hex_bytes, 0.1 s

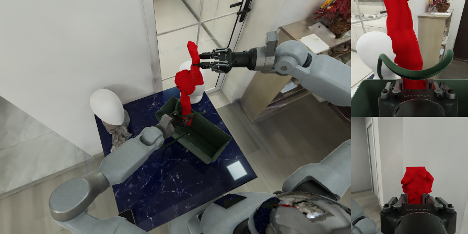R 73 466 463, -98 17 14, 14 -1 99, 33. L 69 853 469, 58 45 68, 77 0 -64, 48. Camera 1109, 0 89 46, 100 0 0

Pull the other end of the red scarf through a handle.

7B28757E17F87FF811FFF7FF8027F9800800800F73
